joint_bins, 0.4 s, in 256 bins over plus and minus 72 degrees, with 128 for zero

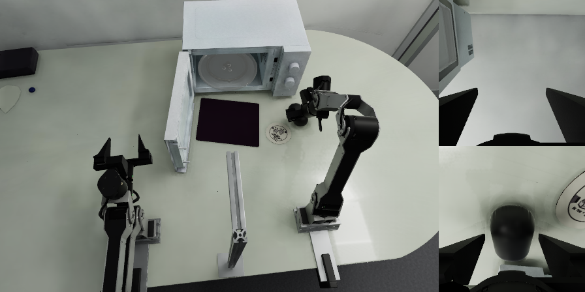R joints -9 111 59 -12 -10 -18, 413 -328 23, 44 9 -89, -19 98 0, 80. L joints 0 2 2 0 -3 0, 240 300 203, 100 6 -1, -6 100 -1, 88. Camera -187 34 916, 47 -3 -88, -8 -100 -1

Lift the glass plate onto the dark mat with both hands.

138 120 137 114 130 160 235 115 146 155 110 124 133 228
